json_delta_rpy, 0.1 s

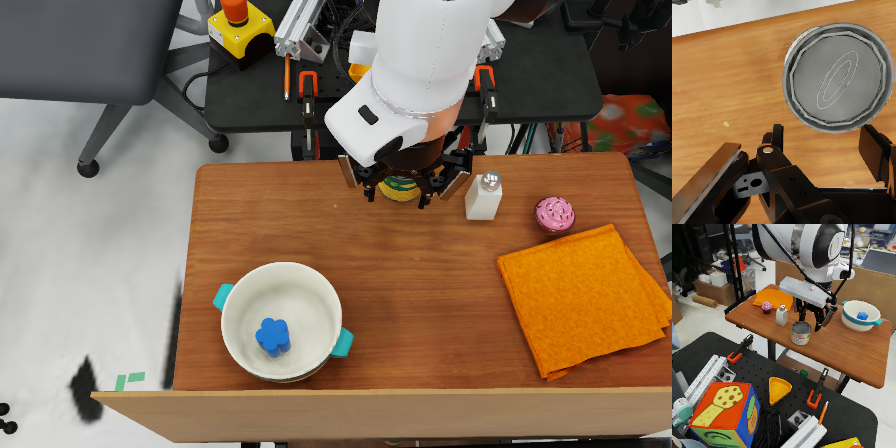R 502 4 42, -1 0 -100, 14 99 -1, 58. Camera 853 -56 645, -46 -2 -89, -2 100 -2

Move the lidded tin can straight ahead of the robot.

{"arm": {"position": {"x": -5.2, "y": 0.8, "z": -1.6}, "rotation": {"roll": 0.0, "pitch": 0.1, "yaw": -0.1}, "grip": 1.00}}
